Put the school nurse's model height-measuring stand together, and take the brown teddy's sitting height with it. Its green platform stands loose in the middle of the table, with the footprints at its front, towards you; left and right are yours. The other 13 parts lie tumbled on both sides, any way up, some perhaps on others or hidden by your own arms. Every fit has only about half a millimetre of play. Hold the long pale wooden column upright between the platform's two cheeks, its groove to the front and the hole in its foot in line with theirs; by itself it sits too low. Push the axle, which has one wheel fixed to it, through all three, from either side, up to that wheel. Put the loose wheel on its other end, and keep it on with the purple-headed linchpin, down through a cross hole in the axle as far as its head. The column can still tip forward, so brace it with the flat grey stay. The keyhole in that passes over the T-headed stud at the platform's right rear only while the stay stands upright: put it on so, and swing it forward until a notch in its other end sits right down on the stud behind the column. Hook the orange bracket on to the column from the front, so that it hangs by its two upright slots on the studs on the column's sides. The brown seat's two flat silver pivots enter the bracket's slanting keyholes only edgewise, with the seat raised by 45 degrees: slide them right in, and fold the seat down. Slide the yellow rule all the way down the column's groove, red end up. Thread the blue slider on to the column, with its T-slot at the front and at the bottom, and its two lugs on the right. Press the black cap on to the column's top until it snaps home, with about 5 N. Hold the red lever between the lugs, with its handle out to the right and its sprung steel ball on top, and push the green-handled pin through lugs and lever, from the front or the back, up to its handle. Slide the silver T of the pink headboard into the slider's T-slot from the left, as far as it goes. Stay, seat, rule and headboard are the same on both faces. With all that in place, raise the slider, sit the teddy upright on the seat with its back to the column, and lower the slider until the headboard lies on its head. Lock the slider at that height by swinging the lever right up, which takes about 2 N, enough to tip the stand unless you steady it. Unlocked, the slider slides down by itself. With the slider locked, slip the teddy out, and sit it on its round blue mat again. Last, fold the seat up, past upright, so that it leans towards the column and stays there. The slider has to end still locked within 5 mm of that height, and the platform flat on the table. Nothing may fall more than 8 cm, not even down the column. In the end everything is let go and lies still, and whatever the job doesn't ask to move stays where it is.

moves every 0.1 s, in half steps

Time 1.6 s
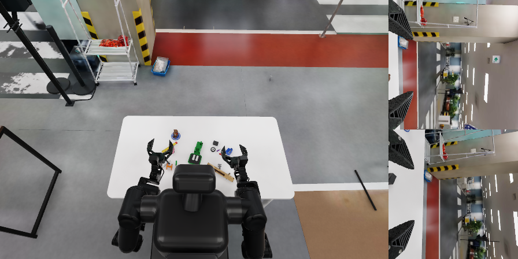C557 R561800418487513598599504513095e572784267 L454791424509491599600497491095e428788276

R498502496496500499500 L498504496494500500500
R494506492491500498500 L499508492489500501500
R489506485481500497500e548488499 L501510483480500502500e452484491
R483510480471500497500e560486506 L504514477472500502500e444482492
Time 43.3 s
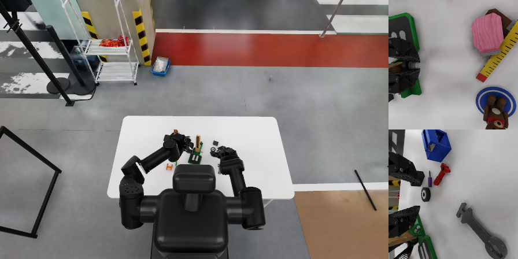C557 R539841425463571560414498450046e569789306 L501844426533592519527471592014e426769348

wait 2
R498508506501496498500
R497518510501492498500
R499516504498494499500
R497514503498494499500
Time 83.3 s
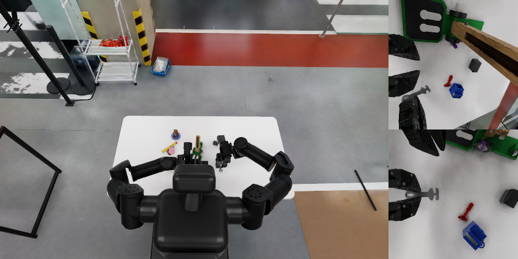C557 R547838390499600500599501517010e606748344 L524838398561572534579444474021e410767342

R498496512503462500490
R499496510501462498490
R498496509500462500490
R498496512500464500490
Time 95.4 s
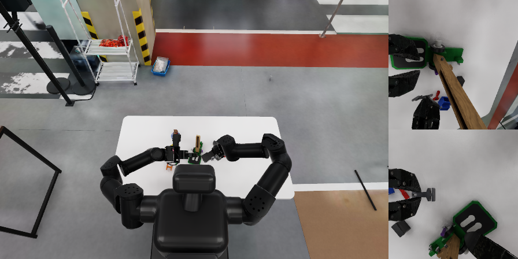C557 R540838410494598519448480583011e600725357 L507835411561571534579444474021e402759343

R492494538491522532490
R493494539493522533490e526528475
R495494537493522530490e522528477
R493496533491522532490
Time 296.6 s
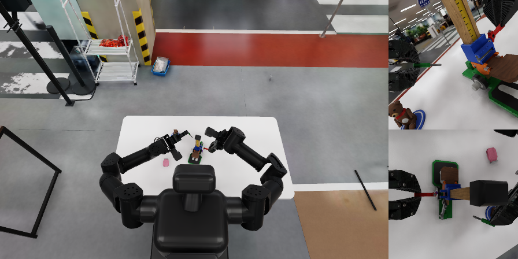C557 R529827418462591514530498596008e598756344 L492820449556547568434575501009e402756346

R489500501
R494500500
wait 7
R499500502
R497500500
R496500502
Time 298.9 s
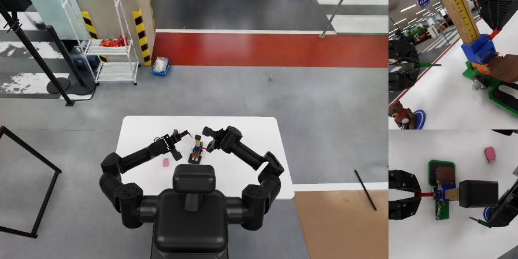C557 R525827419463592513530498595008e595756346 L492820449556547568434575501009e402756346

R486500504
R486500504
R492498504
R497498500
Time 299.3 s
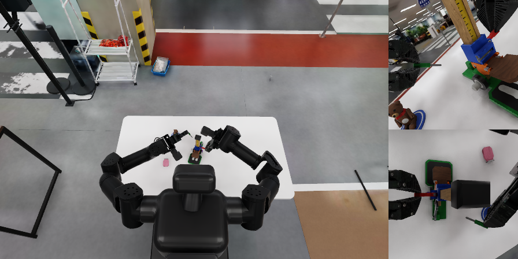C557 R524827419463592513530498595008e594756347 L492820449556547568434575501009e402756346

R500500500
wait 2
L490490497495500496491
L481480495491498492491
L464460493486494486491
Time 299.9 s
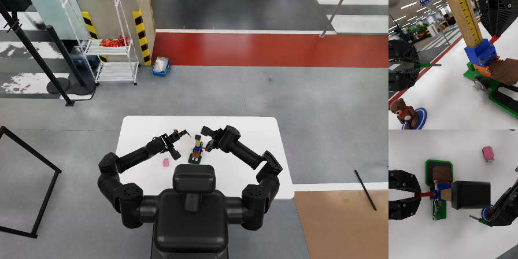C557 R524827419463592513530498595008e594756347 L490818448557548566438578497009e399754344

L459450484480494478491
L464460480477492475491
L480474478477490475491
L499494473474490475491
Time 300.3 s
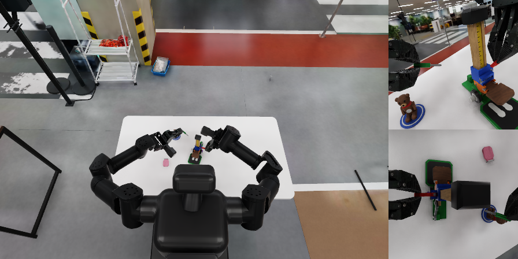C557 R524827419463592513530498595008e594756347 L484811445562549562453586479009e393751340

L506502474474490475491
L508504475475490474491
L505506475474488475491
L506506477475488477491
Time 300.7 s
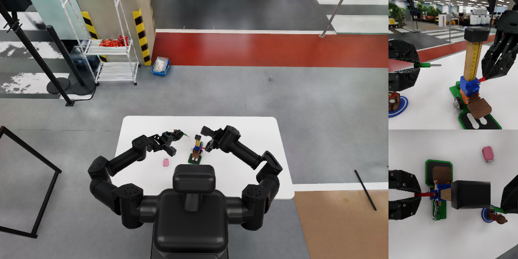C557 R524827419463592513530498595008e594756347 L485811440566548558472587460009e392752338

L509504476475488477491
L508506475474486475491
L506506474474486475491
L506506474474486478491
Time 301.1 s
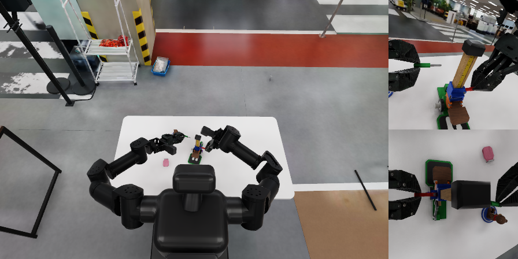C557 R524827419463592513530498595008e594756347 L487812436568547556492581442009e391754335

L508506475474484478491
L511504475474484478491
L509504474473484480491
L508502475474482481491
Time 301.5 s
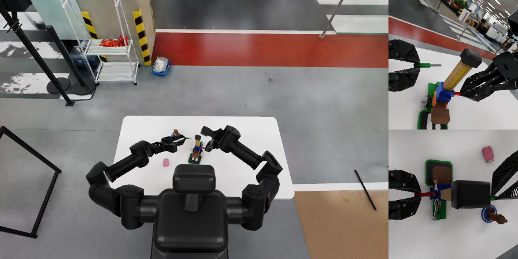C557 R524827419463592513530498595008e594756347 L488813432568547556512568428009e390756332

L508504475473482482491e500516479
L509506474471482481491e501518480
L512502473471482481491
L515502473473482482491
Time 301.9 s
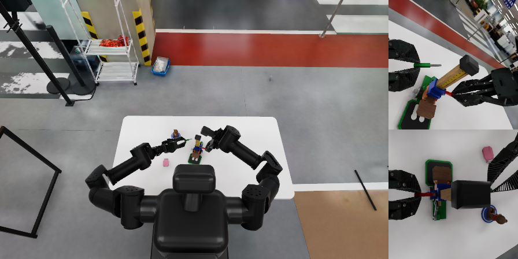C557 R524827419463592513530498595008e594756347 L489814427567549556531550419009e390759329

L516500474472482484491
L515502473470484486491
L513500475470484486491
L511500475470482486491
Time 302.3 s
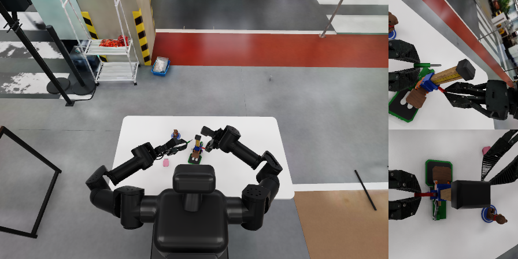C557 R524827419463592513530498595008e594756347 L492814423565554553546528416009e391760328

L511500475470482486491
L512500476471484488491
L511502478469484490491
L511500478469484490491
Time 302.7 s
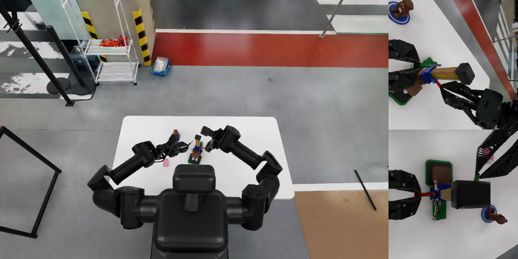C557 R524827419463592513530498595008e594756347 L493815418563561549558504419009e394762329

L508502478468484489491
L508500478468486489491
L505502481466486490491
L505502481468486491491
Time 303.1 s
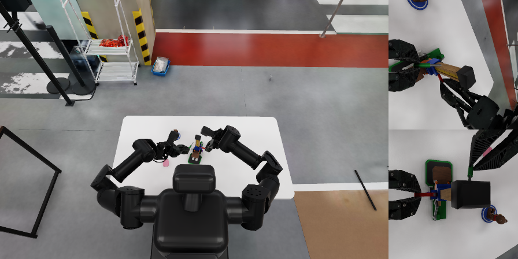C557 R524827419463592513530498595008e594756347 L495816413563567540566481427009e398765331

L507500482468486491491e532522511
L507500482465486492491e534522513
L508500481465486489491
L506500484466488490491
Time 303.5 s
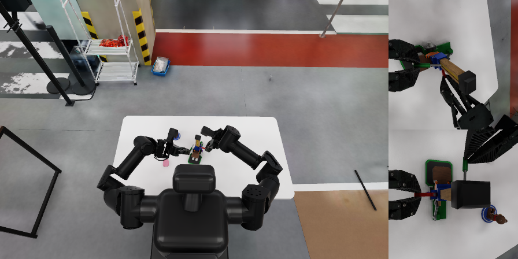C557 R524827419463592513530498595008e594756347 L497816409564571528571460442009e404769334

L505504481466490490491
L510508482465490489491
L514514480464490490491
L530528480466492490491
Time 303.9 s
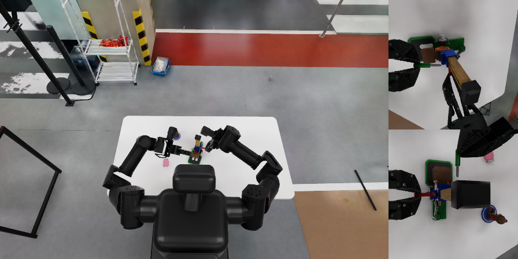C557 R524827419463592513530498595008e594756347 L500818405568572515571442459009e409770337

L540536484474494491491e524504515
L540538481478494492491e518502513
L530532486483496496491
L524526487485498496491
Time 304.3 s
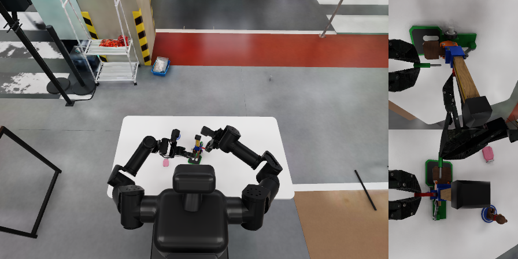C557 R524827419463592513530498595008e594756347 L507825402571570508569434471009e414771339

L521518491490500497491
L516512493493500496491
L512508502
L506506508
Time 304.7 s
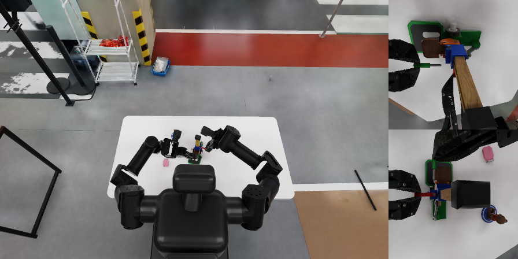C557 R524827419463592513530498595008e594756347 L509827402572569505568431474009e417771341

L505502509
L506502508
L505504509
L505502509
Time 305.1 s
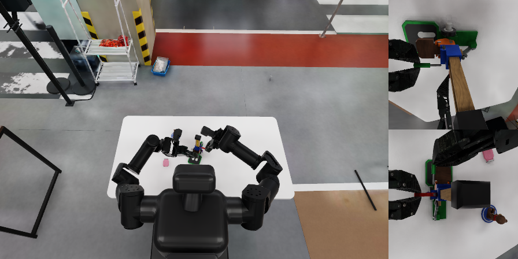C557 R524827419463592513530498595008e594756347 L510828404572569505568431474010e418771343

L502502504
hold
hold
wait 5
L502500504
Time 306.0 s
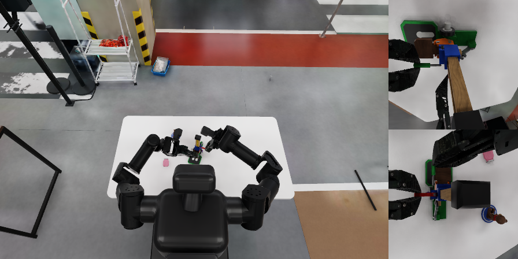C557 R524827419463592513530498595008e594756347 L510828405572569505568431474010e419770343

L504500511500498500491
L504498511
L503498505
L502498504
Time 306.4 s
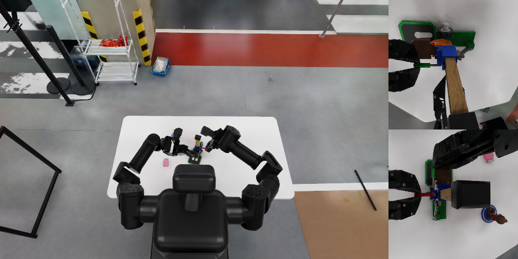C557 R524827419463592513530498595008e594756347 L511828406572569505568431474010e419770344

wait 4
L500498503
L502498504498498499491
L502500504
L502500504
L502498504
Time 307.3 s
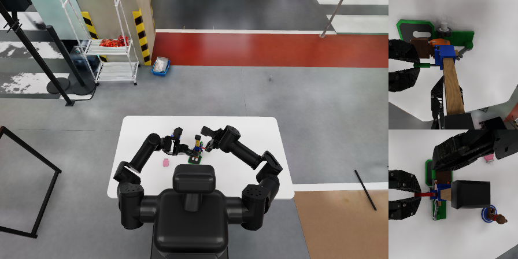C557 R524827419463592513530498595008e594756347 L511828407572569505568431475010e420770345

hold
hold
L499500502
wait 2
L500500503
hold
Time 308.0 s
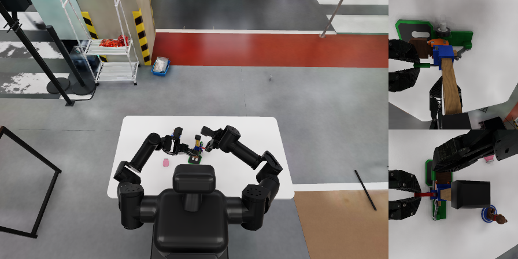C557 R524827419463592513530498595008e594756347 L511828408572569506568431475010e420769345

L502500507
L504500511
L504500514e501486514
L504500514e500486513
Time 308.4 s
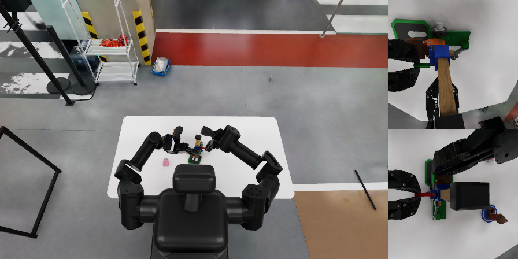C557 R524827419463592514530498595008e594756347 L512828410572569505568431475010e421768347

L504500514
L504500514
L504500514
L504500514
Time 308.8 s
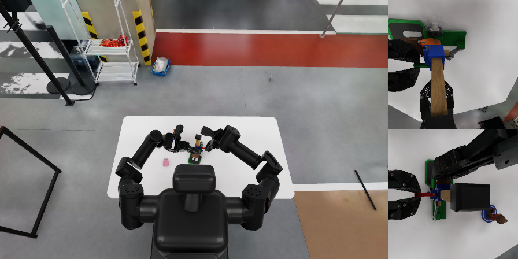C557 R524827419463592514530498595008e594756347 L513828412572569506568431475010e422766349

L504500508
hold
hold
hold
R500500500498500499514 L500500500500500500514
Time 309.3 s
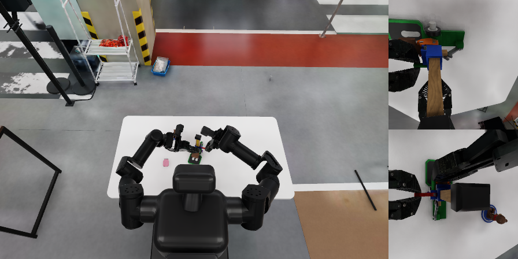C557 R524827419463592513530498595008e594756347 L513828413572569505568431475010e423766350

R500500500498500499509 L500500500500500500509
R500500500500500500507 L500500500500500500507
R504502501
R504502501
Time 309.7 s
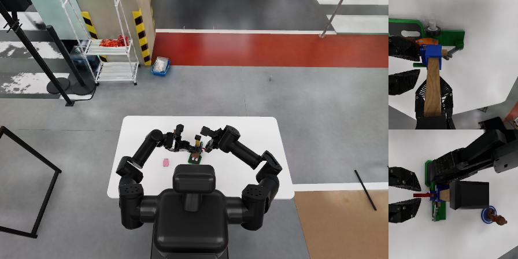C557 R523827419463592513529499596015e594756347 L513828413572569505568431475017e423766350

R503500503
R503500503
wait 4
R506490500 L489492501
R510478498 L477484499
R501462498500500503500 L463480495505498504500
R494452500502500507500 L452482489508494509500
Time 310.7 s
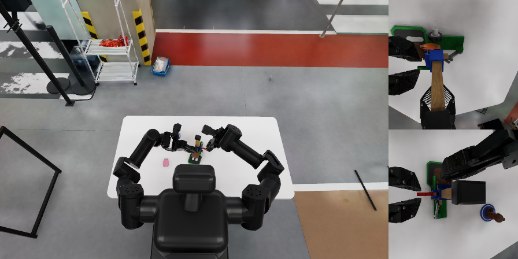C557 R524823419462592513530499595015e595755347 L507825412570571508570433475017e418766347

R475456505505500512525 L441496480510490516534
R461464509506500515525 L437506473513486522534
R463480503503498513519 L458508475508490515526
R468496504501498508508 L461506472508492515510
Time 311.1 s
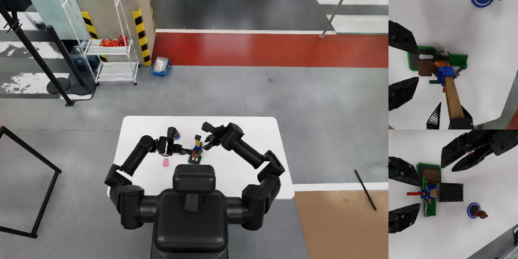C557 R519817421455588516530498595038e595756347 L496826409559579519581445477049e409770338

R471512507500500506500 L444508474513488522500
R475514505 L454506474510490516500
R482512500 L456508471510490516500
R486512501 L442508472513486522500
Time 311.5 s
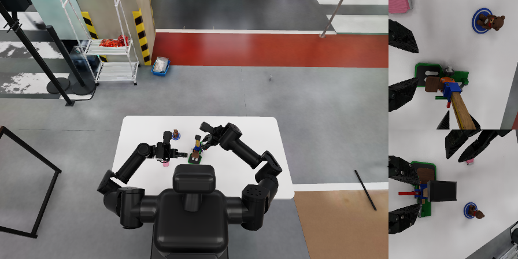C557 R516818422453587517531498595039e593757347 L484828405544584531590460481051e402771328

R490514499 L452510473509490518500
R493510496 L455508473509490518500
R495504496 L441508474512486523500
R494502498 L456508471509490518500
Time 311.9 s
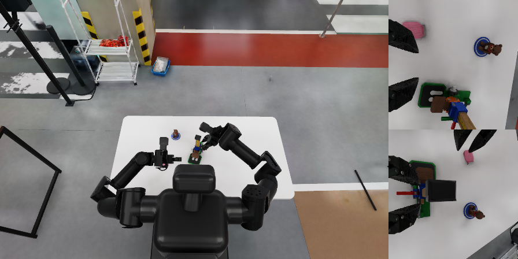C557 R515820422453587516531499595039e592758347 L473830400528587541596475487051e397771319

R495502496 L458508472510490516500
R495502496 L442508472513488522500
R497502497 L455508473509492518500
L461510475507492516500
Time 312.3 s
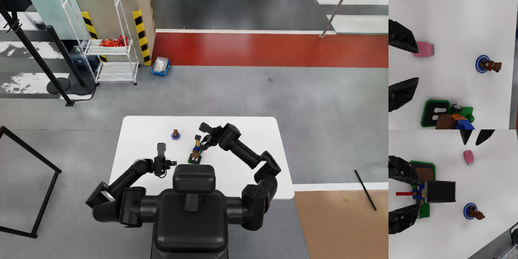C557 R515820422453587516531499595039e592758347 L463831396513586549599489493051e393771311

L456512481509488518500
L463514479508490515500
L481520489505496509500
L491526495
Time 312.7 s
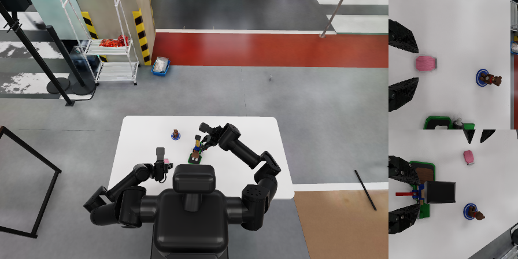C557 R515820422453587516530499595039e592758347 L456834395502584554600499498051e392771306

L494524500500498503500
L494520500
L497518500
L497512500
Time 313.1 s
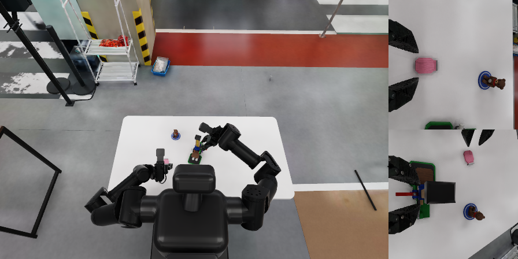C557 R515820422453587516530499595039e592758347 L455838395501584555600500499051e393771306

L502510501
L503512503
L500514506
L500512506
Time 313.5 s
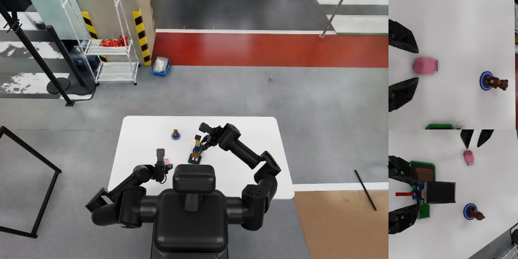C557 R515820422453587516530499595039e592758347 L455840396500584554600500499051e393772306

L500506503
hold
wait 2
L502508504
L501516508
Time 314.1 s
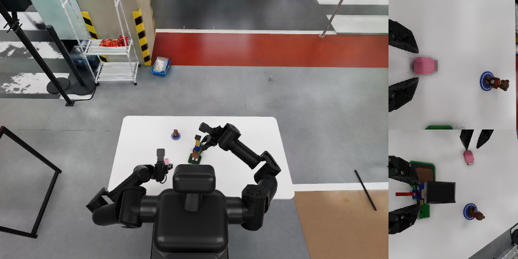C557 R515820422453587516530499595039e592758347 L455842397500584555600500499051e394773307

L500514506
L500512506
L503512505
L503514505
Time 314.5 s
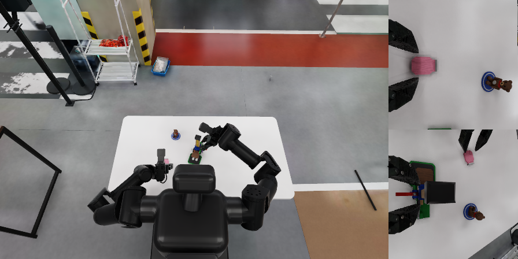C557 R515820422453587516530499595039e592758347 L455844398500584554600500499051e395773307

L502508504
L500506503
L502508504
L502510504
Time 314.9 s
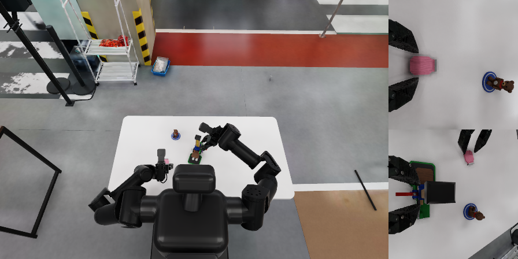C557 R515820422453587516530499595039e592758347 L455846399500584554600500499051e396774307

L500508506
L500504503
hold
L502500501500500500460
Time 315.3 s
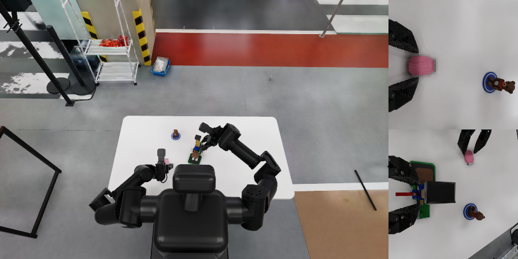C557 R515820422453587516530499595039e592758347 L455847399500584554600500500047e396774308

L502500501500500500460
L500500500500500500460
L501500498500500500461
L501500498500500500461
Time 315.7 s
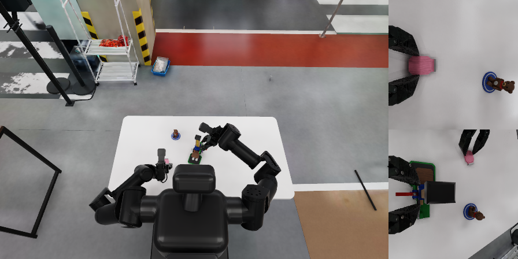C557 R515820422453587516530499595039e592758347 L455847400500584554600500500039e396774308

L501500498500500500461
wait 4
R494508500502500501500
R492516501
R492516501503500500500
R495514503
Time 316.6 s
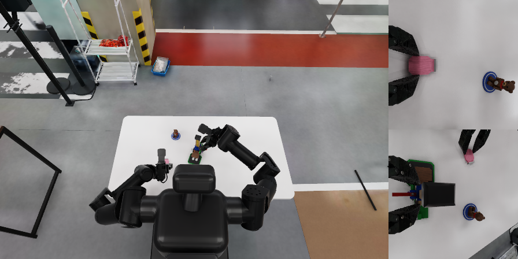C557 R513822422453587518530497595039e591759347 L455847399500584554600500500039e396774308

R494512500
R495512503
R496514505
R495512503
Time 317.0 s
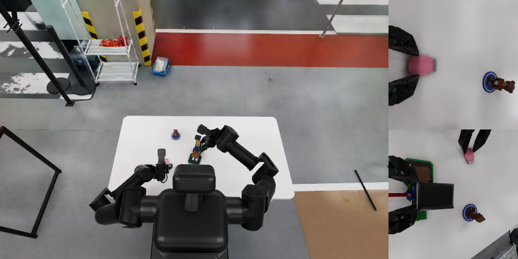C557 R512824423453586518530497595039e590760347 L455847399500584554600500500039e396774308

R499508502
hold
R503502503500500500461
R503502503500500500461
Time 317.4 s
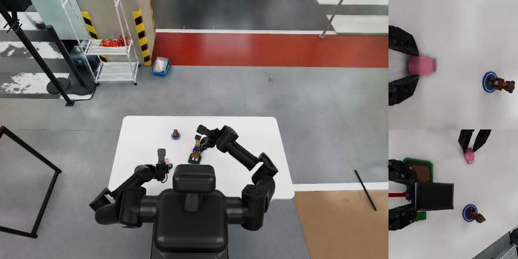C557 R511825423453586518530497595030e589760347 L455847399500584554600500500039e396774308

R502500501500500500469
R501500498500500500473
R501500498500500500473
R500500500500500500473
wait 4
L496488502
L493476502
